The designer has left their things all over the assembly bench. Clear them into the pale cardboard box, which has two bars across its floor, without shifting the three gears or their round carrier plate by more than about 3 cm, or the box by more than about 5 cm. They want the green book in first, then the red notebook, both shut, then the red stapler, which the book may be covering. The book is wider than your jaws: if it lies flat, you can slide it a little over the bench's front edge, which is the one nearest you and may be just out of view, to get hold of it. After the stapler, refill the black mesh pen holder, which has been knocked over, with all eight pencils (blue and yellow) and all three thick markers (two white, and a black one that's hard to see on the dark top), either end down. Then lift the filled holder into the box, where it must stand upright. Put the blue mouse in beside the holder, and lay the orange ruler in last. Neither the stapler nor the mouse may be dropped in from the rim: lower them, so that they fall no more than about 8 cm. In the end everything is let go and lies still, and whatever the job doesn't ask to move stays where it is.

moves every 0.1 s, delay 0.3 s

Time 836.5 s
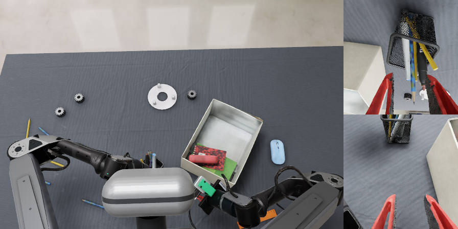C565 R522762301450576540562499579030 L473764323529593525411516542031

L424543467459449496500
L424537466461446496500
L425529469464446498500
L429522472469449499500
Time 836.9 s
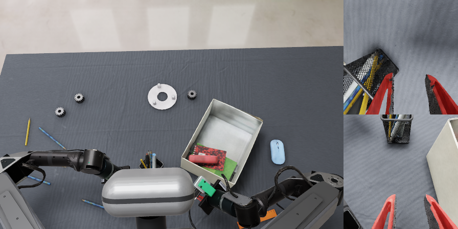C565 R522762301450576540562499579030 L453780312533594493407531483031

L436517478475454501500
L447512483482464502500
L464507489490478502500
L482504495496490501500
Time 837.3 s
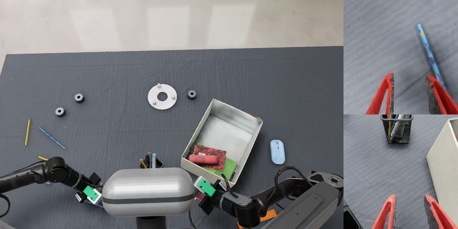C565 R522762301450576540562499579030 L429789300550584479445513418031

L493502499498496500500
L498501501
hold
hold
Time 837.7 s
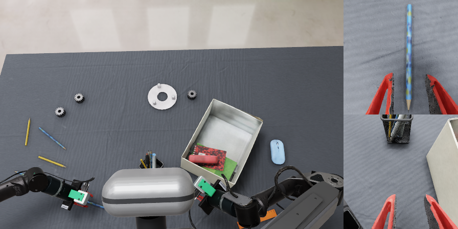C565 R522762301450576540562499579030 L418791296554582482468501405031

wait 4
L502506498
L505511497
L506514496
L508514496500501500500
